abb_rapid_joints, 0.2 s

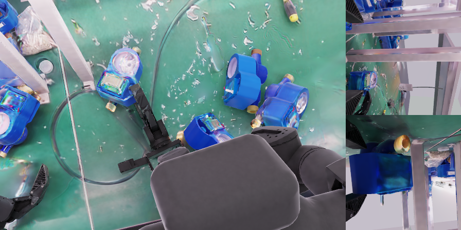R joints -29 -4 98 -68 2 57 -64, 425 75 75, 98 21 0, 1 -5 100, 76. L joints 65 80 -6 -98 46 -67 1, 295 337 237, 84 -53 -7, -54 -84 -1, 108. Camera 68 56 1176, 23 -6 -97, -24 -97 0
T_ROB_R: MoveAbsJ [-28.7,-3.5,97.6,-68.2,2.5,57.0,-64.2], vmax, fine, tool0;
T_ROB_R: g_MoveTo 76.5;
T_ROB_L: MoveAbsJ [65.1,79.9,-6.3,-98.5,46.4,-66.9,1.2], vmax, fine, tool0;
T_ROB_L: g_MoveTo 107.9;

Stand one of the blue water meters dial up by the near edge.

T_ROB_R: MoveAbsJ [-29.6,-2.9,97.4,-66.7,2.2,56.0,-63.3], vmax, fine, tool0;
T_ROB_R: g_MoveTo 57.3;
T_ROB_L: g_MoveTo 108.0;
